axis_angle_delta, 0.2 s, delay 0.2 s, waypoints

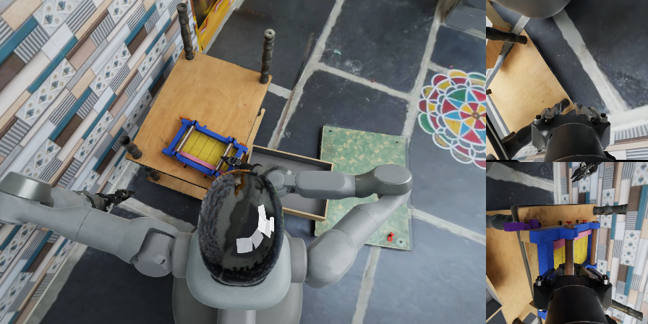R 395 102 423, 45 72 -52, 18 50 85, 19. L 248 512 253, 42 -29 -86, -53 69 -49, 30. Camera -41 0 1533, 36 2 -93, 9 -100 2

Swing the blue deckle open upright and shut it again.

right position: -0.1 0.2 -0.1; rotation: 0.63 0.71 0.31 0.5; gripper: 0.0
left position: -1.4 1.2 -2.2; rotation: 0.36 0.55 0.75 3.0; gripper: 3.0
